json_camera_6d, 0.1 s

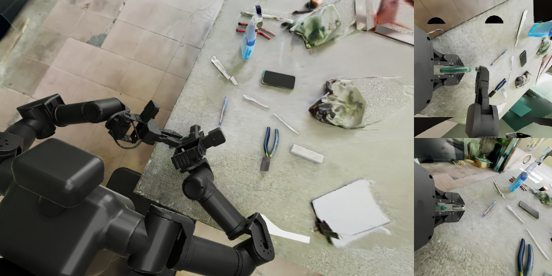R -34 -27 1022, 8 -38 92, 47 83 30, 18. L -111 10 1017, 68 22 70, 42 67 -62, 19. Camera 1051, 0 -26 -96
{"right": {"position": [-0.034, -0.027, 1.022], "rotation": [0.881, -0.407, -0.240, 0.466, 0.832, 0.300], "gripper": 0.018}, "left": {"position": [-0.111, 0.010, 1.017], "rotation": [0.603, -0.709, -0.365, 0.415, 0.670, -0.615], "gripper": 0.019}}

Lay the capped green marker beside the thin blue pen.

{"right": {"position": [-0.036, -0.025, 1.022], "rotation": [0.881, -0.408, -0.240, 0.467, 0.832, 0.301], "gripper": 0.000}, "left": {"position": [-0.109, 0.008, 1.017], "rotation": [0.603, -0.709, -0.367, 0.415, 0.671, -0.615], "gripper": 0.000}}
